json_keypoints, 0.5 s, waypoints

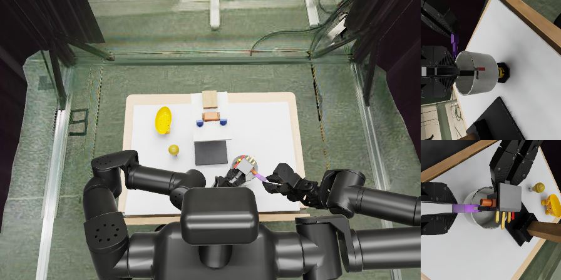R 248 -213 164, 31 41 -86, 79 -61 -1, 16. L 272 -104 191, 54 -47 -70, 65 76 0, 12. Camera 3 16 1334, 34 -1 -94, -2 -100 1
{"right": {"points": [210.3, -262.4, 266.6, 233.3, -201.8, 164.0, 261.8, -224.0, 163.6]}, "left": {"points": [208.0, -48.3, 275.4, 283.0, -92.0, 191.0, 262.0, -116.4, 191.1]}}

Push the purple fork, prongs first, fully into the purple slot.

{"right": {"points": [209.7, -262.7, 265.6, 239.1, -207.0, 162.9, 254.9, -219.3, 162.7]}, "left": {"points": [210.5, -45.5, 276.1, 282.3, -93.1, 192.0, 269.3, -108.4, 192.0]}}
